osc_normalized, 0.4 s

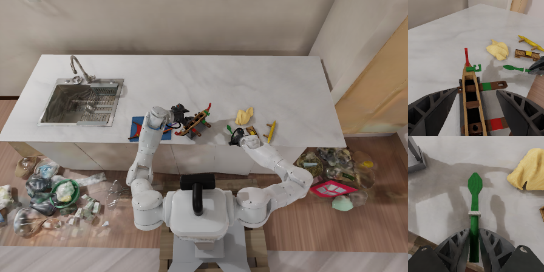R 522 -216 44, 60 26 -75, 35 -94 -5, 9. L 590 60 215, 45 -66 -60, -83 -57 0, 49. Camera -182 -29 1351, 48 1 -88, -2 -100 -2

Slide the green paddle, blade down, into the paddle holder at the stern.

[0.093, 0.144, 0.159, 0.293, 0.013, -0.322, 1.00, 0.000, 0.000, 0.000, 0.000, 0.000, 0.000, -0.31]
